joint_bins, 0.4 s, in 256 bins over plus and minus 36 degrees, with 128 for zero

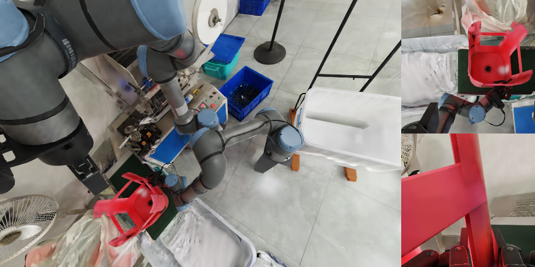R joints -313 -157 -67 -134 -61 -165, -483 590 654, -30 95 2, 91 30 -29, 24. L joints 114 -77 -57 -116 67 39, -423 288 1360, -43 23 -87, 35 94 7, 87. Camera -344 -23 1658, 29 30 -91, 35 -92 -19

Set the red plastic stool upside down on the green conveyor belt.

128 127 128 128 128 128 1 128 128 128 128 128 128 254
